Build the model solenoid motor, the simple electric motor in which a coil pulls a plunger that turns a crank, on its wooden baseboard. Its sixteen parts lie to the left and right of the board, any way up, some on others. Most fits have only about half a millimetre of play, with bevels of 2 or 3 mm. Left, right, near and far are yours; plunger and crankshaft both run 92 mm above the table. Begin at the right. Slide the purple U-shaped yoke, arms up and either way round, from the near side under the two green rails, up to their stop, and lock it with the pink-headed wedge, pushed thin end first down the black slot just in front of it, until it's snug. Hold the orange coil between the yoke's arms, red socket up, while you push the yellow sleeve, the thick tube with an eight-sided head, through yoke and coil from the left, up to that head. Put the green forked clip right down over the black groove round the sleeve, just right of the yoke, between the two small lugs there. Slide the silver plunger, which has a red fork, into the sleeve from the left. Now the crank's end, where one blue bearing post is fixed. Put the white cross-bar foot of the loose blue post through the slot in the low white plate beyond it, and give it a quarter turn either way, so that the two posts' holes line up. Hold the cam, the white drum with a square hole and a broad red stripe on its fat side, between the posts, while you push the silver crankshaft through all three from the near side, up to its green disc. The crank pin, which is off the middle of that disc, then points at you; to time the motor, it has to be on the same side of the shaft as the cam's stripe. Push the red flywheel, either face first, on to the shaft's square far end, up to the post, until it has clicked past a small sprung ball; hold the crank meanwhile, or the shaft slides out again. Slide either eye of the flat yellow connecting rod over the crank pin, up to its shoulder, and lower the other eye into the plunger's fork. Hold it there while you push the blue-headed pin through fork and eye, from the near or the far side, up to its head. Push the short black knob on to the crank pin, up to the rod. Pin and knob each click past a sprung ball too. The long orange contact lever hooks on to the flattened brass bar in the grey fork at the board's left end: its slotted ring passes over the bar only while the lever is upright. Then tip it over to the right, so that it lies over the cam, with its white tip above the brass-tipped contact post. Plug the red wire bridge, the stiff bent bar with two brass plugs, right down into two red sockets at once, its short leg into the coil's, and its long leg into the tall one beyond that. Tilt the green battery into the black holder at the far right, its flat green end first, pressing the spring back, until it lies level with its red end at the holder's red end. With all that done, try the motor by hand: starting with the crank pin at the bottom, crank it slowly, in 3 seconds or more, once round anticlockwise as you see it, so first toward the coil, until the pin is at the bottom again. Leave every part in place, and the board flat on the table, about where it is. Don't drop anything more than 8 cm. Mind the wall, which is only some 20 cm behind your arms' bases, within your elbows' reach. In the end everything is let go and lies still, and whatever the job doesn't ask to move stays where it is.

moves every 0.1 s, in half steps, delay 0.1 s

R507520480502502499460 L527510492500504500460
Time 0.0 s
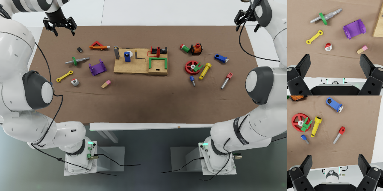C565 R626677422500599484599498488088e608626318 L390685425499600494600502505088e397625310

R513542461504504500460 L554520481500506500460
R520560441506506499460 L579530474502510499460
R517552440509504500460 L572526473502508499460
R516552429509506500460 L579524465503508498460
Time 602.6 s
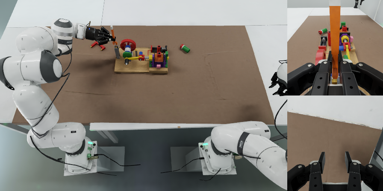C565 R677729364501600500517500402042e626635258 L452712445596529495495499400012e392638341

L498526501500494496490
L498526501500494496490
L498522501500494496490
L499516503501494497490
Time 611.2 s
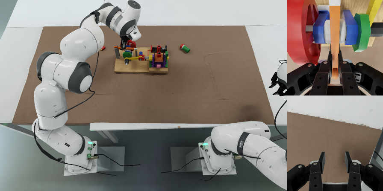C565 R677729364501600500517500402042e626635258 L458735445469595501498500400012e422644342

L501502497502504499510
L501500497502504499510
hold
hold
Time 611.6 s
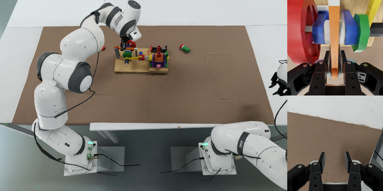C565 R677729364501600500517500402042e626635258 L458735445469595500498500400023e422644342

hold
hold
hold
hold
hold
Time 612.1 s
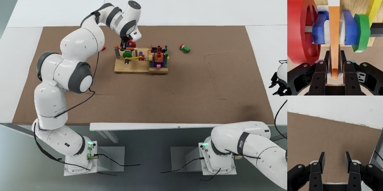C565 R677729364501600500517500402042e626635258 L458735445469595501498500400022e422643342

L498500497
L498498497
L498498497
L498498497
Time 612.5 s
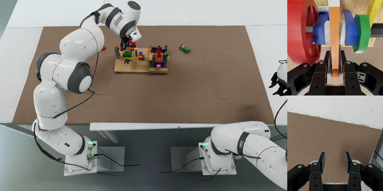C565 R677729364501600500517500402042e626635258 L458735445469595502497501400022e422643341

hold
hold
hold
hold
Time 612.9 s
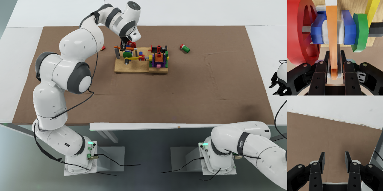C565 R677729364501600500517500402042e626635258 L458735444469595502496501400022e422642341

L507476501
L516452500
L512422505501492497500
L509398509500484496500
L481402524501468490514
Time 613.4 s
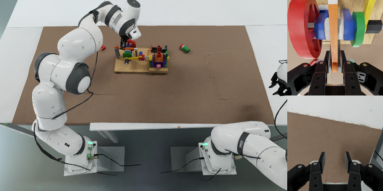C565 R677729364501600500517500402042e626635258 L458729445470595503497502400022e421642340

L459416537501454486514
L436450545502450483513
L426474548502450483500
L430492546500454484500
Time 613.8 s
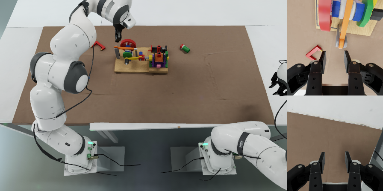C565 R677729364501600500517500402042e626635258 L450716450474596501514505401036e418641340

L435504543500458484500
L440510545501460486500
L440518549503460485500
L458518544502468487500
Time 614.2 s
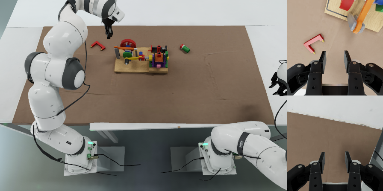C565 R677729364501600500517500402042e626635258 L437715455479598498532505406036e414641342

L458528548502470487500
L457536549502468487500
L449544556504466486500
L459540550502470487500
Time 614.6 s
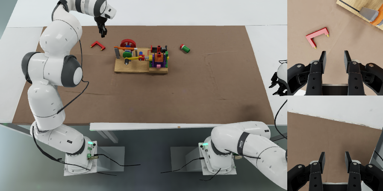C565 R677729364501600500517500402042e626635258 L426717459483599498545506411036e411641344

L458544551502470487500
L458548551502470487500
L452554554504466486500
L464548550502472487500
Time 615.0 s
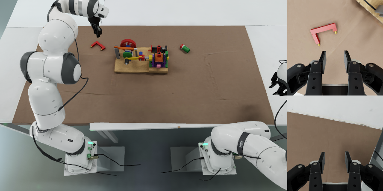C565 R677729364501600500517500402042e626635258 L417723464487599498556505417036e408643347

L464556550502470487500
L464562550502468487500
L460568552504466486500
L462574551504464486500
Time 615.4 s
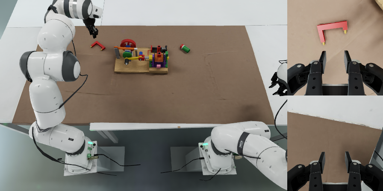C565 R677729364501600500517500402042e626635258 L408730468492600498566504425036e406646350

L467574548505466488500
L478566542503470489500
L489560534501476490500
L499552528501480490500
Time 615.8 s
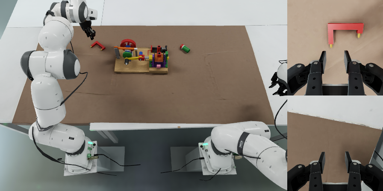C565 R677729364501600500517500402042e626635258 L401739472496600499575503434036e404649354

L503546526502484492500
L504540523501486493500
L506532519501488493500
L509530516501490493500
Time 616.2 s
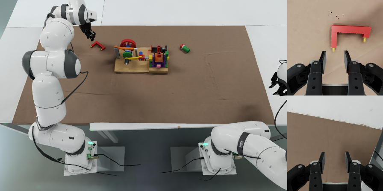C565 R677729364501600500517500402042e626635258 L400743474497600500578502438036e403651356

L509530516501492493500
L510532513499492494500
L510536513499492494500
L510536513500492496500
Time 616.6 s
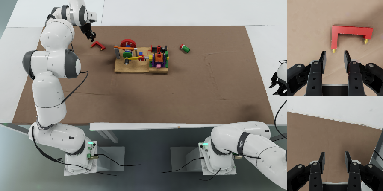C565 R677729364501600500517500402042e626635258 L400745474497600500579502438036e403652356

L511530515500492496500
L510524513500492496500e490516515
L511520512499492494500e492516514
L510516513500492496500
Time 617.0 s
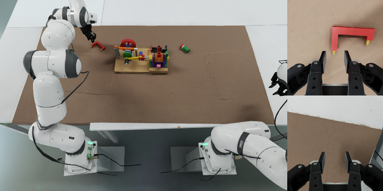C565 R677729364501600500517500402042e626635258 L400747474498600500579502439036e403653357

L507516512500494496500
L507514512501494497500
L507510512
L506506510
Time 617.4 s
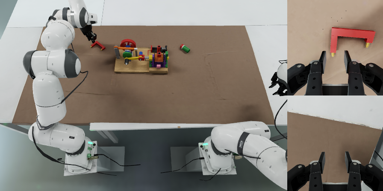C565 R677729364501600500517500402042e626635258 L400749474499600500581501441036e403653358

L503500510
L502496508
L502496503
hold
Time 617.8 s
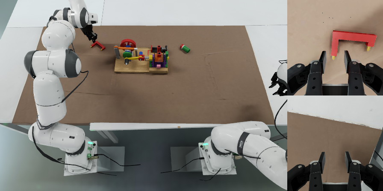C565 R677729364501600500517500402042e626635258 L401750476499600500581501441036e402654358

L503498496
L502500495
L502500495
L502500495
L500500496
hold
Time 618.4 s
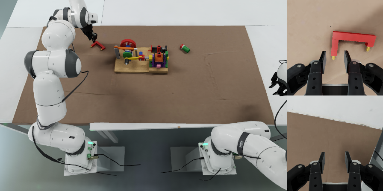C565 R677729364501600500517500402042e626635258 L401750476499600500581501442036e402654359

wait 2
L500516500500504500500
L501528502500506500500
L501538502500508500500
L500536504500508500500
L499534507502508499500
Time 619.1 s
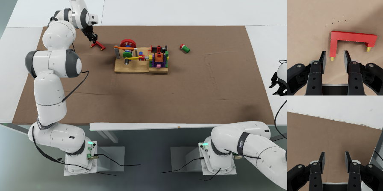C565 R677729364501600500517500402042e626635258 L401752475499600499581500441036e403655359

L499528507503506498500
L499524510503506498500
L498524508504506500500
L499524507504506500500
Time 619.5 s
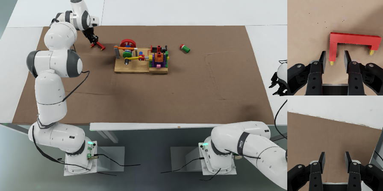C565 R677729364501600500517500402042e626635258 L401756475499600498580499441036e403657361

L499524507504506500500
L500520504504506500500
L500516504503506498500
L499510503503504498500
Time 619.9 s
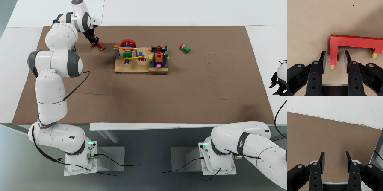C565 R677729364501600500517500402042e626635258 L401759476499600498580499440036e403658361

L499506503
L497504504504504500500
L499504503504506500500
L500506500
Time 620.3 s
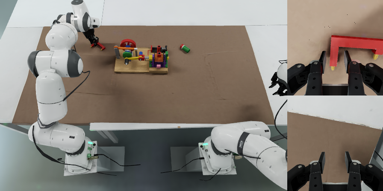C565 R677729364501600500517500402042e626635258 L401759476500600499580500440036e403658361

L498506497
L500502496
L500498496
L500496496
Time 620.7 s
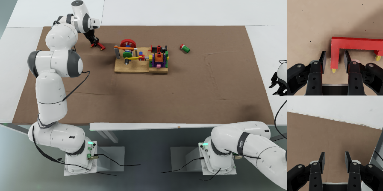C565 R677729364501600500517500402042e626635258 L401761476500600500579500438036e403658361

L501494497
L500494496500500500464
L500494496500500500464
L500494496500500500466
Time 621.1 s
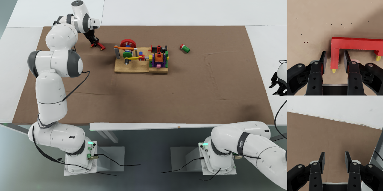C565 R677729364501600500517500402042e626635258 L401761476500600500579500438027e403658361

L500494496500500500481
L500496496500500500486
L501496497500500500486
L500498500500500500486
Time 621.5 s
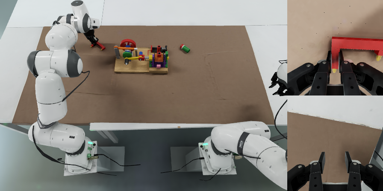C565 R677729364501600500517500402042e626635258 L401760476500600500579500438015e403658361

hold
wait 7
R472494504 L502484499
R444486511 L505466497501502497490
R418478514 L506448494
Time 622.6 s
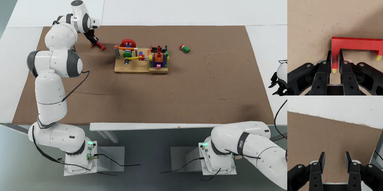C565 R676729364501600500518500402042e626635258 L401759476500600500579500438014e402657361

R427478509 L505450493
R425476505 L518442479501508490490
R421476503500502500500 L529436466504514482490
R412474503 L538430454505518476490
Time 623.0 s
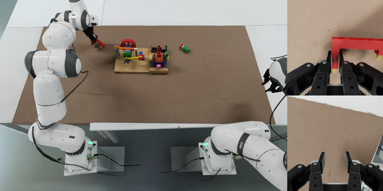C565 R665726367501600501519500402042e625636256 L403752476502600503577500436014e402654358

R428478501 L530442456505516481490
R426478502501498502490 L534442449507516480490
R422478504502492503490 L543444446509516479490
R411474508503488505490 L554442440510518476490
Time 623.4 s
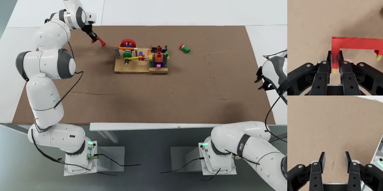C565 R654722369501600502521502402037e623637253 L408743471513599505570494429014e400646352

R425478505500490504500 L542452449508514482490
R419478506503486505500 L543452446508514482490
R415476508504480507500 L547450444508514482490
R405474510505476509500 L555448439509516479490
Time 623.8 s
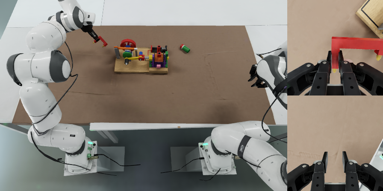C565 R643719371498600504527504404032e624639251 L415735465524597507563490423014e399640344

R422478507504478507500 L544458448509512483490
R421478505504476507500 L545458445509512483490
R416476506505474509500 L548458441508514482490
R408474508505470509500 L555454438509516479490
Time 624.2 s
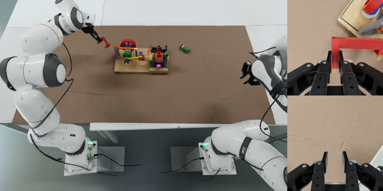C565 R631716373494600507536509407032e627641249 L423729457533594509556488418014e399634336

R422478504504474507500 L544460448507512484490
R422478504504474507500 L545460445509512483490
R418478505502474508500 L550460442508512482490
R408474508505472509500 L559458437509514479490
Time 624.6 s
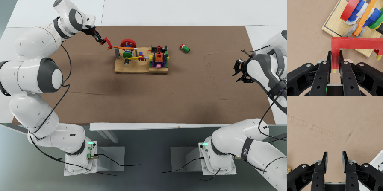C565 R620712375489599509546513412032e630642249 L431724450542590509548487413014e398631328

R423478506503476505500 L544464448509512483490
R423476511504476507500 L547464444509512483490
R419472515506474506500 L552462441508514482490
R409468518507472508500 L561460436509516479490
